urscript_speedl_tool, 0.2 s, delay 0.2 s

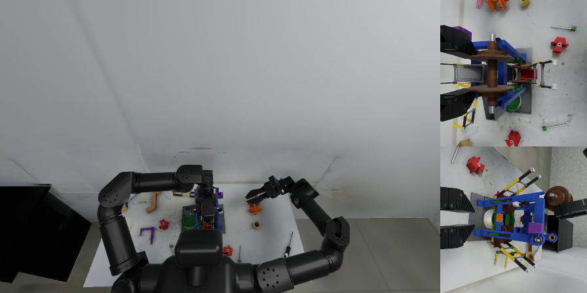R 189 1017 502, -81 57 -13, -16 0 99, 20. L -53 925 445, -1 98 20, -100 0 -7, 53. Camera 1232, 2 74 67, 100 -2 0

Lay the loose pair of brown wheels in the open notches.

speedl(in_tool([0.000, 0.000, 0.000, 0.00, 0.00, 0.00]), a=5) # right
rq_move(204) # right
speedl(in_tool([0.005, -0.001, 0.025, 0.00, 0.00, 0.00]), a=5) # left
rq_move(228) # left
